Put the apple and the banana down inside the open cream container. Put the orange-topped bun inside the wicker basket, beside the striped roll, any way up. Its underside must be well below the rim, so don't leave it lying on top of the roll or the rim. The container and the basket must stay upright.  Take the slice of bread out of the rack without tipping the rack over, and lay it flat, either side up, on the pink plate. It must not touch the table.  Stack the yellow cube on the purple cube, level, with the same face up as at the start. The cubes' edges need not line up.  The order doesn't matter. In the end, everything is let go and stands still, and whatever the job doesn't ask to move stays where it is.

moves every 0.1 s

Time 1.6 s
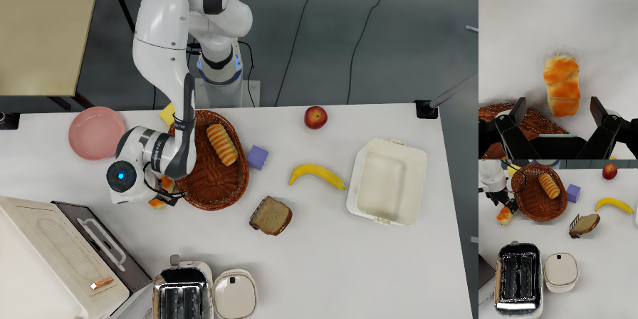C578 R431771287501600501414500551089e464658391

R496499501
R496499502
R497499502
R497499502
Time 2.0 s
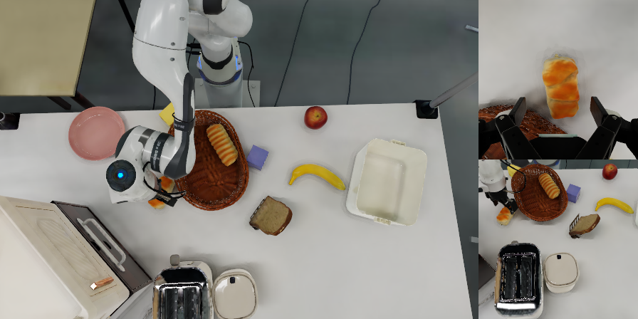C578 R430771286501600500414500551089e464658391

R499499503
R500498502
R500498502
R500498502
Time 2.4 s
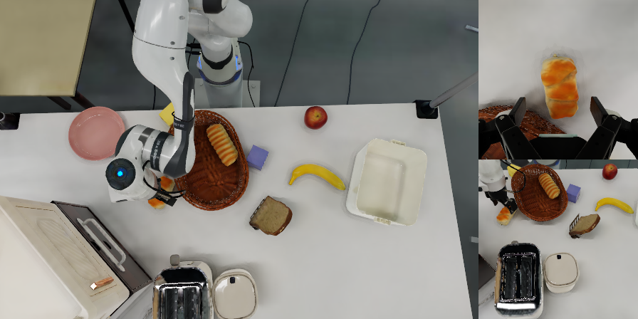C578 R430771287500600500414500552089e464658392

hold
hold
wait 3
R496504496501499501500
R493507492501497501500
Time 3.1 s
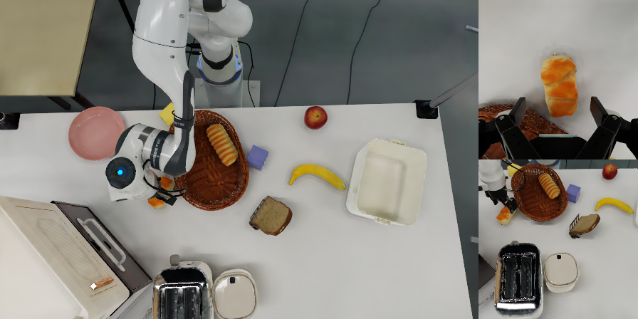C578 R430771287500600500414500552089e464657392

R492519490501495501500
R491531489501493500500
R492539490501494500500
R494541491501495500500
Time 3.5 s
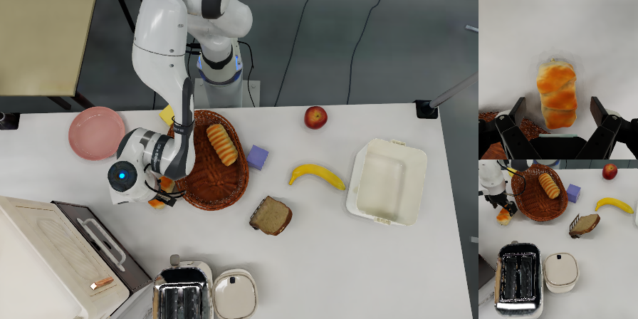C578 R428777286499600500413499549089e463659389

R497535493500497500500
R499528494
R500517495500497499460
R500510496500497499460
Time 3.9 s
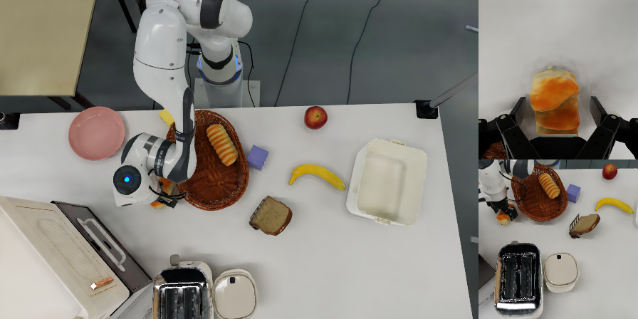C578 R427785286499600500412499548080e463661385

R501505496500498499460
R501504496500498499460
R501504496500498498460
R501504496500498498460
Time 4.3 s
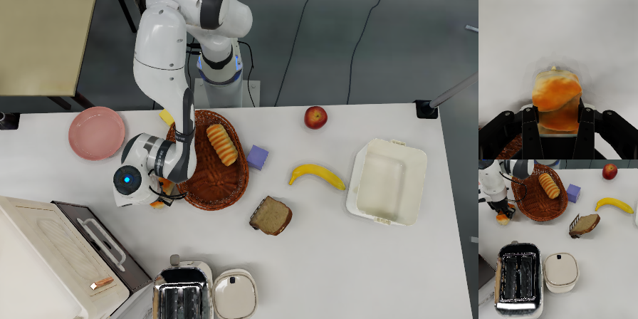C578 R427785285498600500412499547048e463661384

R501504496500498498460
R501504496500499499460
R501503496
R501503496
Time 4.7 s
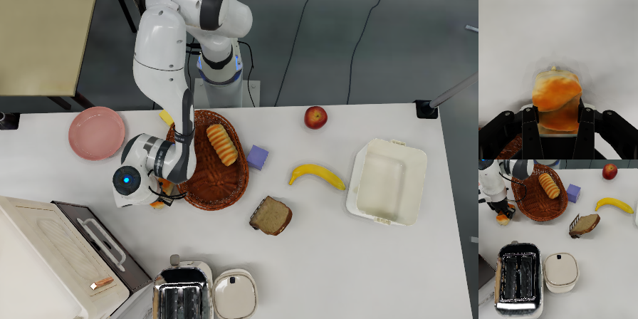C578 R427785285499600500411499546048e462661384

R501502496
R501502497
R501501498
hold
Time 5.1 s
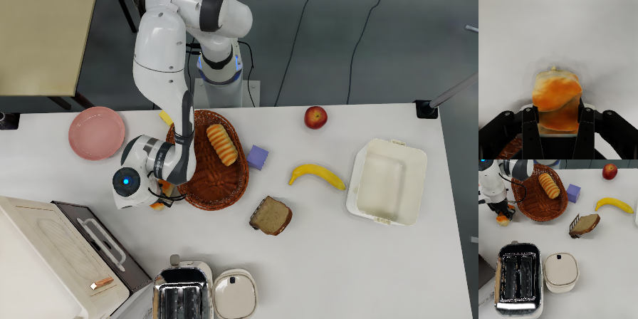C578 R427786284499600500411500546048e462662383

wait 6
R501494501
R501487501
R501466502
R500447503
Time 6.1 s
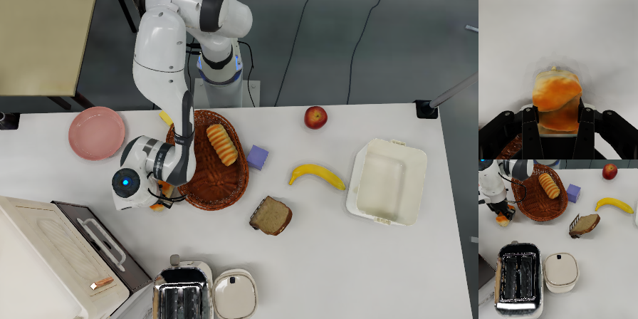C578 R427784283499600499411500546048e462662383

R500421505
R501403508
R507405513501496500490
R513415518501491501490
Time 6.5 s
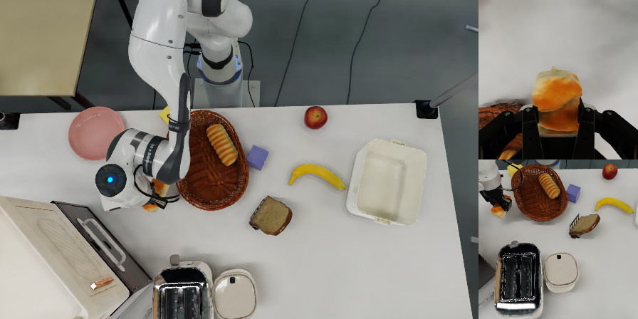C578 R428760282501600499410501544048e464658391

R530447526501485501490
R544473532501481502490
R562500540502478502490
R574517548502475503490
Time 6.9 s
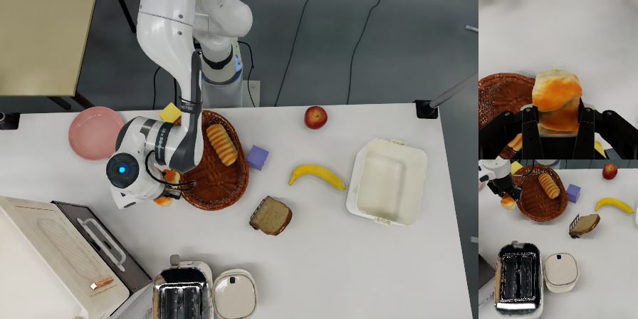C578 R443753286503600500404503527048e467655399

R575531550501474504490
R571539549499473504490
R551545543498475504490
R534548536497478504490
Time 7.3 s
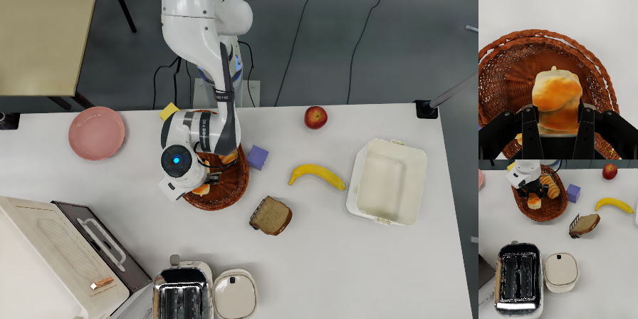C578 R466767296503600502400503501048e471653405

R514541526497484503490
R502534518498490503490
R496525511498494503490
R495521506499497503490
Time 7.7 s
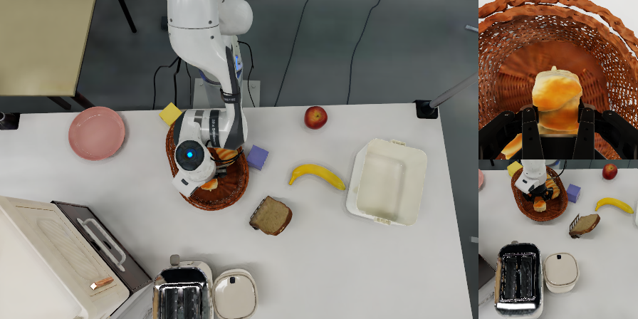C578 R469779301502600501400502491048e472653403

R495517505499498503490
R495514504499498503490
R495508504498498503490
R495502504498498503490
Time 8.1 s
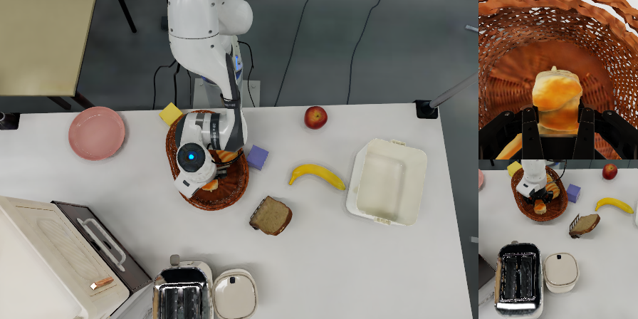C578 R469784301502600501400502491048e472654400

R495498504499499503490
R495497504499499503490
R495497505499499503490
R495497505499499503490
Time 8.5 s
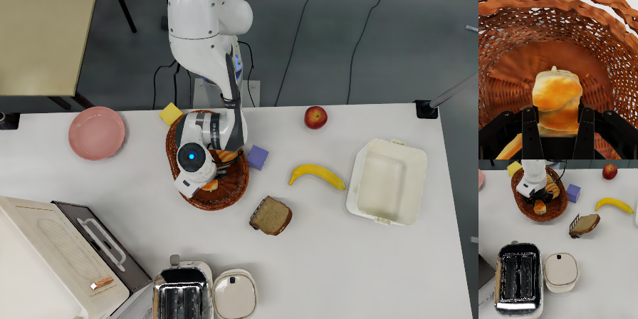C578 R469784300502600501401502490048e472654400

R496497505
R496497505
R497497505
R498498504
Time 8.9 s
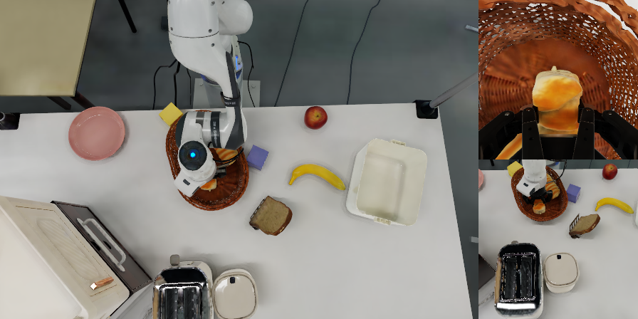C578 R468784301500600500401500489048e472654401

R500498503
R501499501
hold
hold
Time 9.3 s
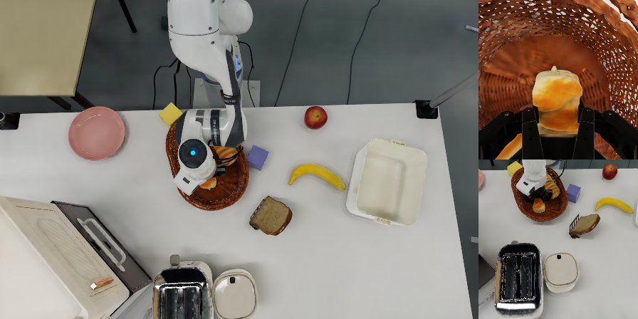C578 R467783302500600500401500490048e472654402

hold
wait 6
R500499499500500500527
R500499499500500500527
R500499499500500500527
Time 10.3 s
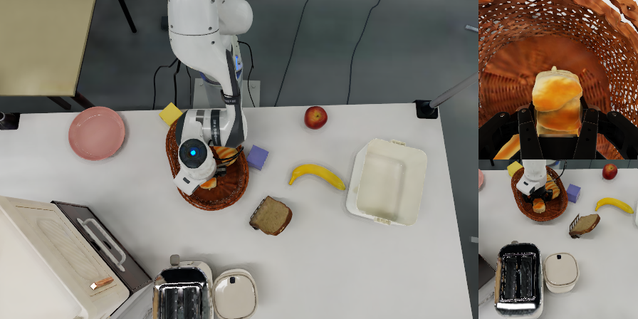C578 R467783302500600500401500490062e472654402

R500499499500500500519
R500499499500500500506
hold
R500494500
R500488500
